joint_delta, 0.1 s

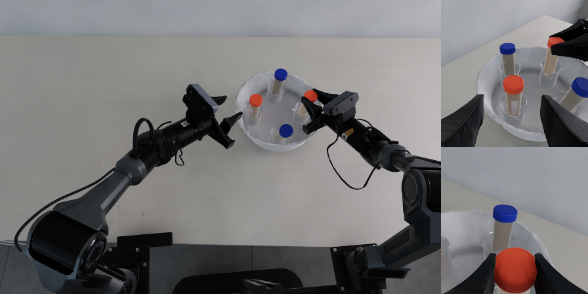R joints -7 103 -37 -48 -54 22, 422 -221 171, 83 49 -25, 51 -86 1, 34. L joints -28 96 -55 65 -27 -51, 375 2 234, 54 -75 -38, -81 -58 -1, 53. Camera 4 37 959, 35 -1 -94, -7 -100 -2

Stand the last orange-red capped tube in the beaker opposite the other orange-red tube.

R504514510509487481489 L500500500500500500501
